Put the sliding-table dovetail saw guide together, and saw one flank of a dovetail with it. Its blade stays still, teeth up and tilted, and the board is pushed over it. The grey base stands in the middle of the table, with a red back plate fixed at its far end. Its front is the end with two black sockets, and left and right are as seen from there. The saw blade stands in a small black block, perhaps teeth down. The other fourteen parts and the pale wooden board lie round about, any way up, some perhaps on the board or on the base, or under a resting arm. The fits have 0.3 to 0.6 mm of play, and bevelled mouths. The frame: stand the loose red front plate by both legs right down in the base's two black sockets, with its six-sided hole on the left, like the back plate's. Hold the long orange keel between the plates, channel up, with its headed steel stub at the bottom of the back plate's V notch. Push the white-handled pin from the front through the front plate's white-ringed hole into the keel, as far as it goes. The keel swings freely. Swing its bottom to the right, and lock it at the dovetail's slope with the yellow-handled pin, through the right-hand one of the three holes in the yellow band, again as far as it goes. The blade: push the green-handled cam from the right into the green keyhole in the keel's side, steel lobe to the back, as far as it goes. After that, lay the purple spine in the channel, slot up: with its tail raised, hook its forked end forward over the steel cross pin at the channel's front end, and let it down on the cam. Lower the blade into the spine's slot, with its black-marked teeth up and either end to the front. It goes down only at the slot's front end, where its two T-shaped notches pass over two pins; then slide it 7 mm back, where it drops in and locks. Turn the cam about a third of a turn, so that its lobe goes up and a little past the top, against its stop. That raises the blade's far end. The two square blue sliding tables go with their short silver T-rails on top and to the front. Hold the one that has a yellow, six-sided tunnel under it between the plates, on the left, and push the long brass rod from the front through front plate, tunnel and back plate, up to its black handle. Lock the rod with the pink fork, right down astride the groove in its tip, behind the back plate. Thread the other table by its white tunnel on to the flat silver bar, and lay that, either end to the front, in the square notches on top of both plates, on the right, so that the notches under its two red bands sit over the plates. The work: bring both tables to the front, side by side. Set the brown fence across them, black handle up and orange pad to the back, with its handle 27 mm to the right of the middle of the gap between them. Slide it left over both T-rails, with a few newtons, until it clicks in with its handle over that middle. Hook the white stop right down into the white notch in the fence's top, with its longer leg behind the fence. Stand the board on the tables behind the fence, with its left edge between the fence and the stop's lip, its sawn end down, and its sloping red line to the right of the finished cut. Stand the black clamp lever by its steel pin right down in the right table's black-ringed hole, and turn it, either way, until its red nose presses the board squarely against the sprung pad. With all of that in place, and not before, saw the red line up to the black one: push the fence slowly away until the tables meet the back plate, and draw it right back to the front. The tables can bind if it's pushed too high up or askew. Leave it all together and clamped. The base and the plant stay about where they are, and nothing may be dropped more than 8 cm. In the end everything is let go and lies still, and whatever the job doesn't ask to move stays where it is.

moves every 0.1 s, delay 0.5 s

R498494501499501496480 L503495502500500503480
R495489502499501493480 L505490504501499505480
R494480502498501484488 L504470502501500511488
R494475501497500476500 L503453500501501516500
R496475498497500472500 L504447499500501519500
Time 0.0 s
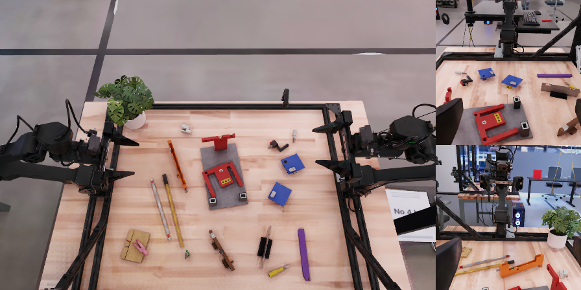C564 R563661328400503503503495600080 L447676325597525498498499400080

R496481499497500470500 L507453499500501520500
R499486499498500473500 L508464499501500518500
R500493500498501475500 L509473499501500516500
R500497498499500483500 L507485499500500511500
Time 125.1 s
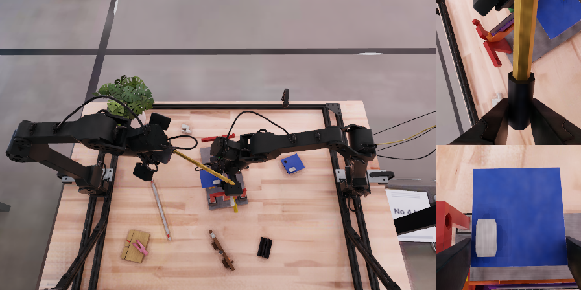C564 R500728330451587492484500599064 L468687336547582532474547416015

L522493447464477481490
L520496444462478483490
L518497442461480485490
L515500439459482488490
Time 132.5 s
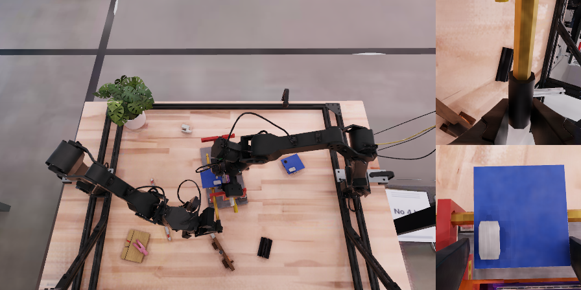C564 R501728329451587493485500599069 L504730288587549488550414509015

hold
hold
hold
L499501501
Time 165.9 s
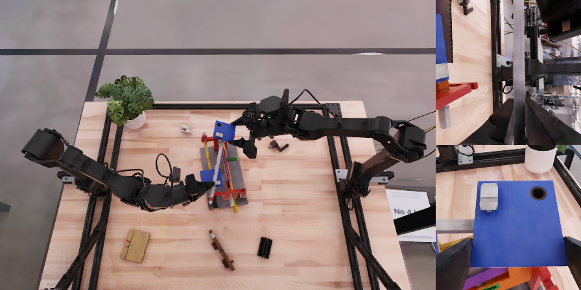C564 R511705360415551513516502599064 L499706317591523535525403497008

R500500496
R499500495
R499501495
R500500497
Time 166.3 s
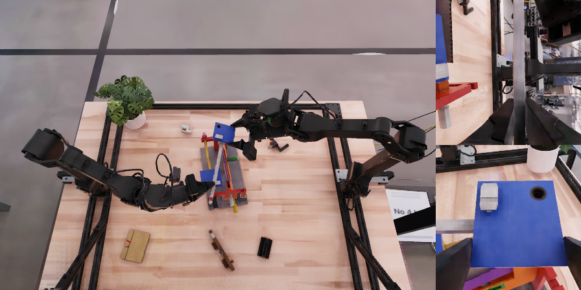C564 R511705358415551513516502599064 L499706317591523535525403497008

R500501497
R500500496
R500500495
R499500496
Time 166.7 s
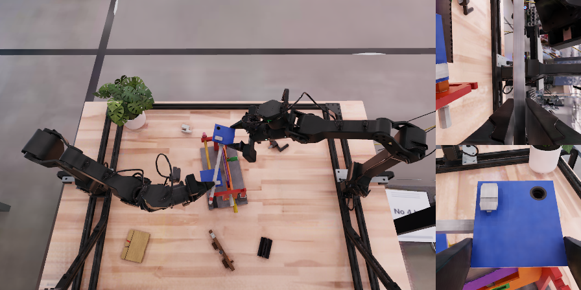C564 R511705357415551513516502599064 L499706317591523535525403497008

R499500497
R499500497
R499500496
R499500495
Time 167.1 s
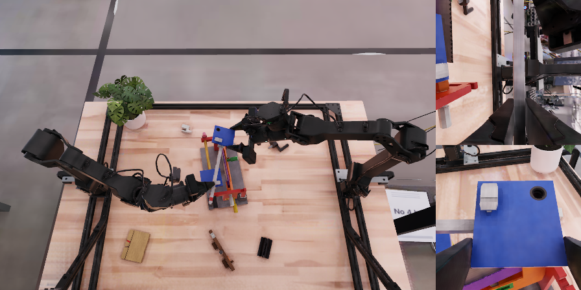C564 R511705355415551513516502599064 L499706317591523535525403497008

R500500494
R500500496
R500501497
R499500495
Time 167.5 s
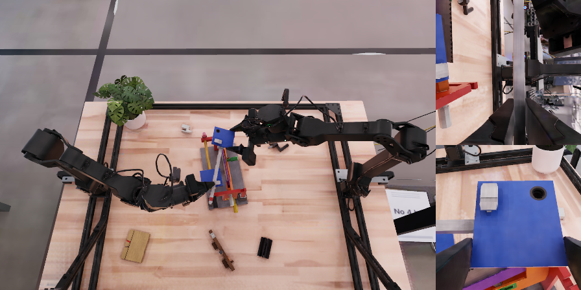C564 R510705354415551513516502599064 L499706317591523535525403497008

R499501494
R499500495
R500501496
R500500497
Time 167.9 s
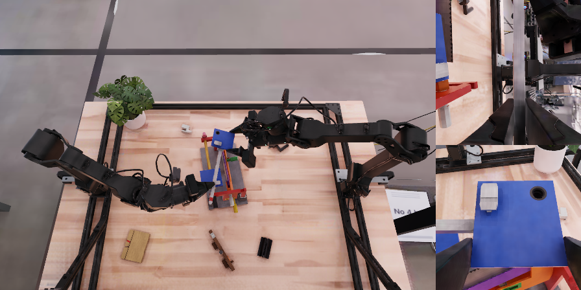C564 R510705353415551513516502599064 L499706317591523535525403497008

R499501496
R499500495
R499500495
R499500496
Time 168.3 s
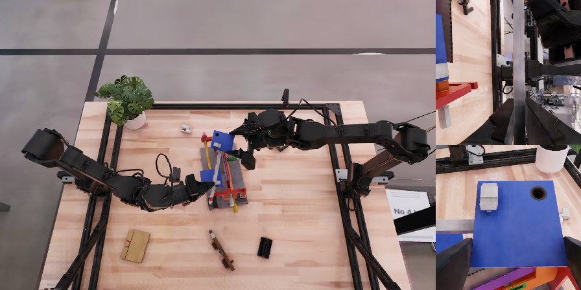C564 R510705351415551513516502599064 L499706317591523535525403497008

R499499496
R500500495
R500500495
R499500495
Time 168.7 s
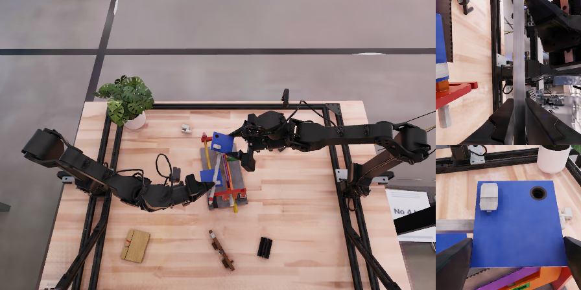C564 R509705349415551513516502599064 L499706317591523535525403497008

R499499496
R499499496
R499499496
R499500496
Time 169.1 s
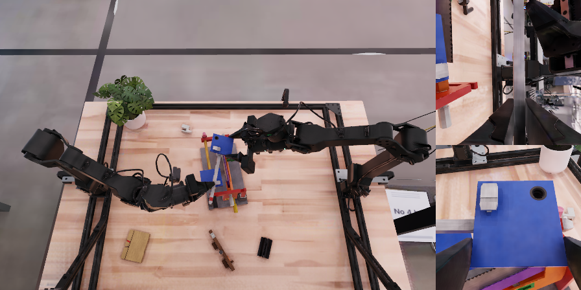C564 R509705348415551513516502599064 L499706317591523535525403497008

R499500496
R500500497
R500500496
R499500496
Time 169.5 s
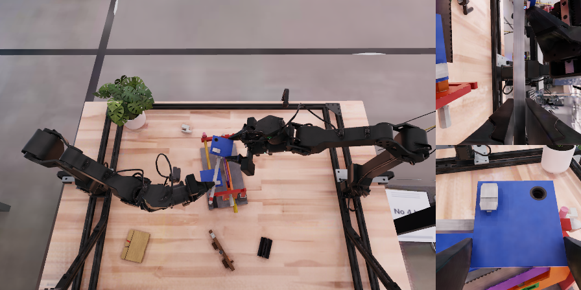C564 R509705346415551513516502599064 L499706317591523535525403497008

R499500496
R499500496
R500500497
hold
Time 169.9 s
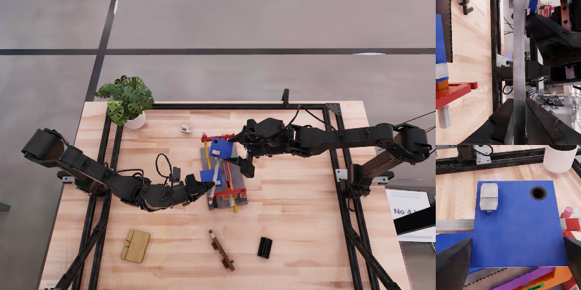C564 R509705344415551513516502599064 L499706317591523535525403497008

hold
hold
L500500500500500500514
L499500500500500500512
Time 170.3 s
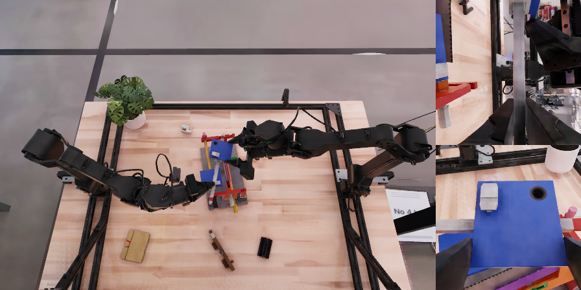C564 R508705343415551513516502599064 L499706317591523535525403497008

L499500500500500500510
hold
L497500498
L494498497
L487498494
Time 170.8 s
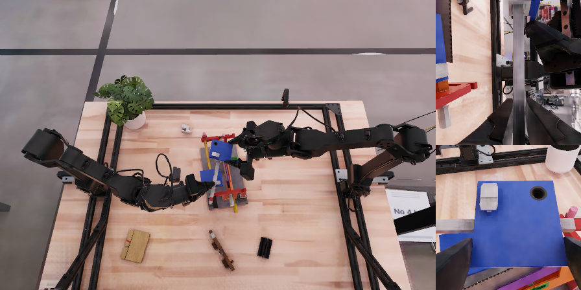C564 R509705343415551513516502599064 L499706317591523535525403497014

L481496493
R502501504500498499490 L486492502512506507526
R505502507500496497490 L493488512524511515526
R511505515501491493490 L495485519534516520516
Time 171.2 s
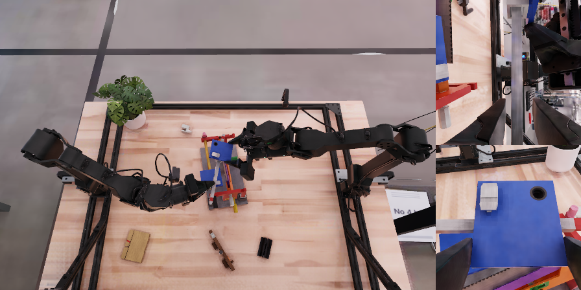C564 R509705343415551513516502599064 L498705317591523535525403496019

R515509520502488490490 L493484521536519522500
R518514523502486489490 L487482523537522521500
R518518522501485488490 L482482522537524520500
R515522520501487489490 L474484519537526518500
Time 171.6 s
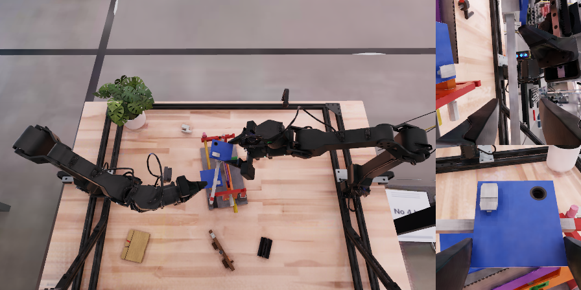C564 R509705343415551512516502599064 L493703316591523534527404492029

R513526517501489491490 L468483516536527516500
R508527510500493494490 L466485512532526513500
R505525506500496497490 L466487508528525511500
R502519503 L474492503519518507500
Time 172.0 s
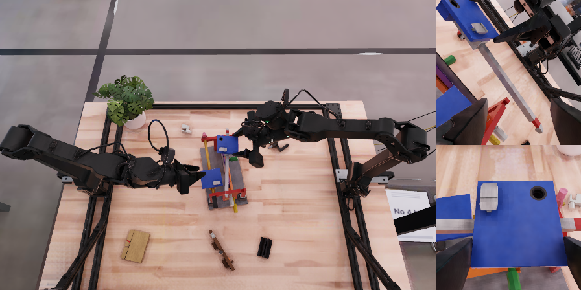C564 R515709351422562499498500600064 L489696325590538523543438435045

R501513501 L482495501512512504500
R500505500 L492498500505505502500
R500502499 L497499500
hold
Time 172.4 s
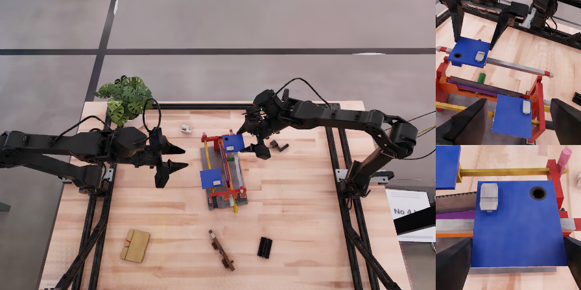C564 R520719357430570489485500599064 L477690331586550511521485403045

hold
hold
hold
hold
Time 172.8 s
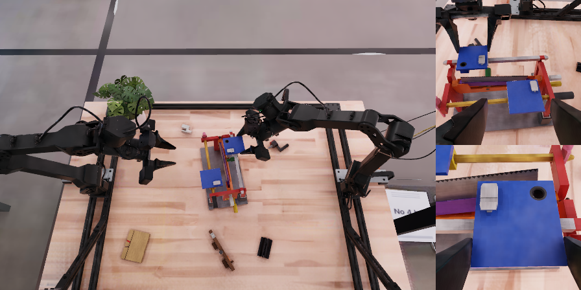C564 R520723358430571489484500599064 L471688332584553505506500400045

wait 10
R500502501
R499504501500499500490
R499504501
R500503500
R500503500
R500505500
R500505500
R500504500
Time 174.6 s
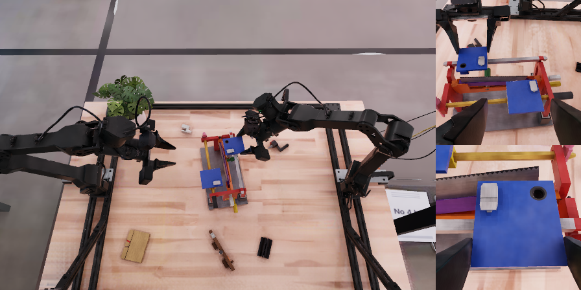C564 R520724358430571488484501599064 L471688332584553505506500400045

R500504500
R500505500
R500500500
hold
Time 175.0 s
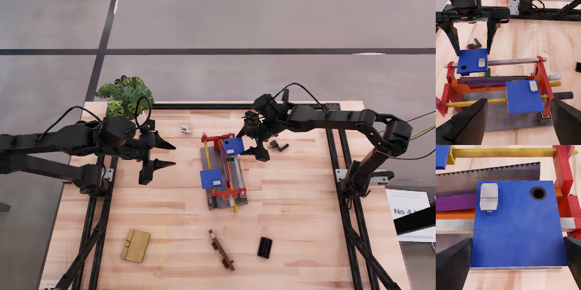C564 R520725358430571488484501599064 L471688332584553505506500400045

hold
hold
hold
R500502500
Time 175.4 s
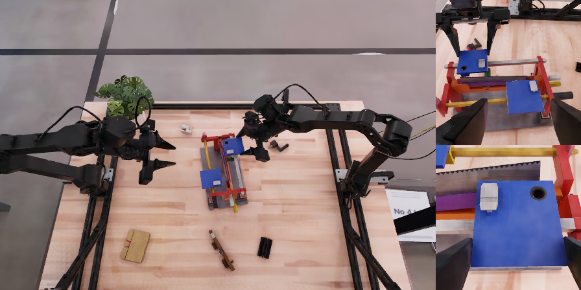C564 R520726358429570488484500599064 L471688332584553505506500400045

R500502501
R501503501
R501504500
R500500500
R500500500
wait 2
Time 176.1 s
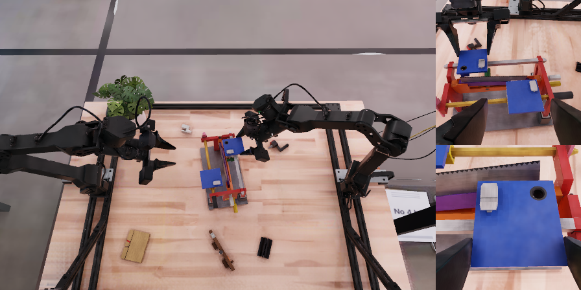C564 R520725358430570488484500599064 L470688332584553505506500400045

hold
R501501500
R502501500
hold
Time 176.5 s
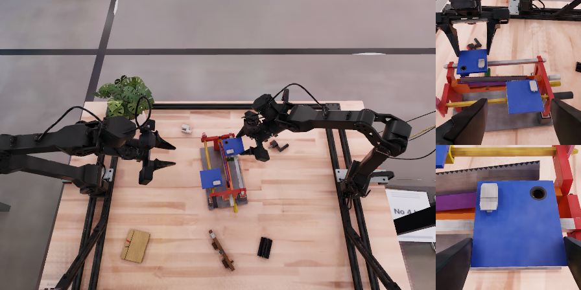C564 R520725358430570488483500599064 L470688332584553505506500400045

R501502500
R501502500
R501503500
R500503500
R500505500
R500504500
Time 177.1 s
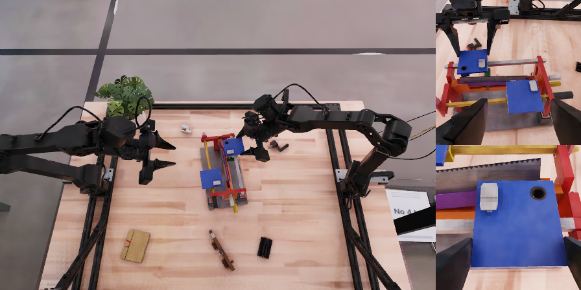C564 R520726358430570488483500599064 L470688332584553505506500400045

R500504500
R500503500
R500502500
hold
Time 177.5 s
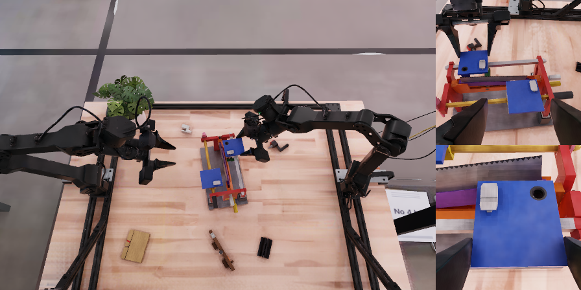C564 R520727358430570488483500599064 L470688332584553505506500400045

R500502500
hold
R500502500
R501502500
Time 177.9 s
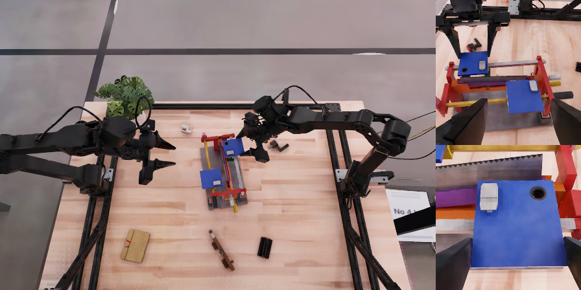C564 R520727358430570488483500599064 L470688332584553505506500400045

R500502500
R500502500500500500514
R501501500500500501505
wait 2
R501500495
R501499491
R503500482
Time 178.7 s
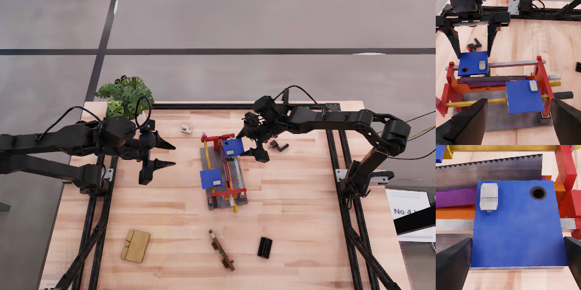C564 R520728358430570488483500599068 L470688332584553505506500400045

R505500476
R505501472
R505500471
R505500470
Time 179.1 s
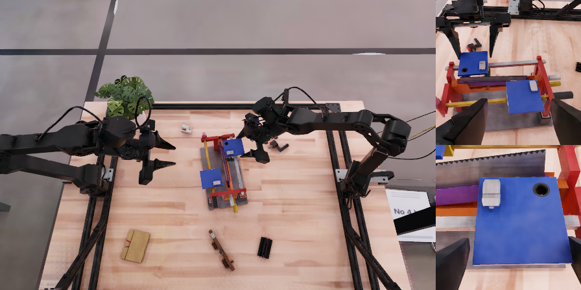C564 R520728357430570488483500599069 L470688332584553505506500400045

R506500470
R505500474
R504500477
R502499484
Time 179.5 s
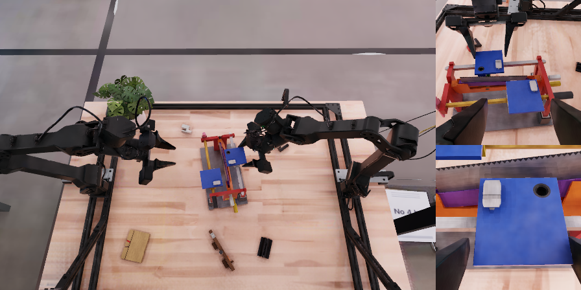C564 R522728347430570488483500599069 L470688332584553505506500400045

R502499490
R501499496
hold
hold
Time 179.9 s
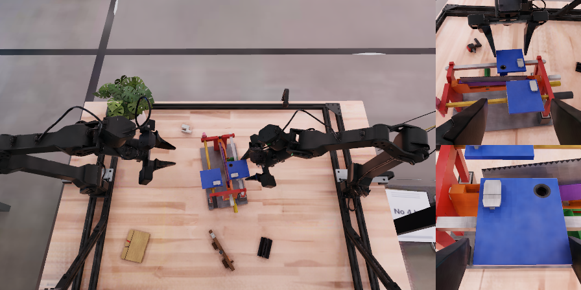C564 R524728336430570488483500599069 L470688332584553505506500400045

hold
R502497501 L507503495501503502486
R504496501 L513505489502507504486
R509492502 L526512475504515508491
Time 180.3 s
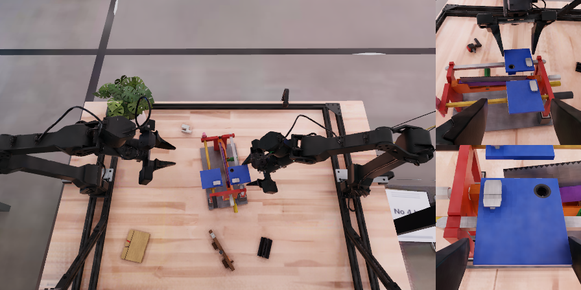C564 R524728332430570488483499599069 L470688332584553505506500400045

R513489502 L535518465507521511500
R512483502500501501500 L538526458508525513500
R511480502500502502500 L536529457507525512500
R511466501500506505500 L532533455506525511500
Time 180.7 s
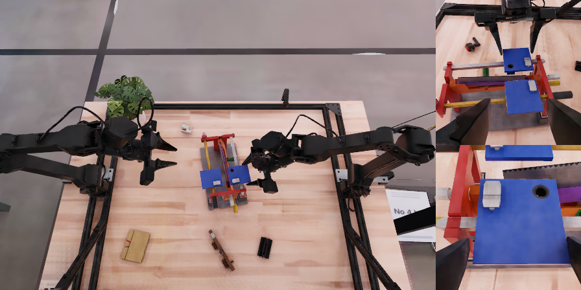C564 R525727332429570489483499599069 L472688331584555504504500400036

R511454501500509507500 L529536453506525511500
R515448501500511509500 L525539454505524510500
R520446500499512509500 L521541454505523509500
R522452501498511509500 L516543455504522509500
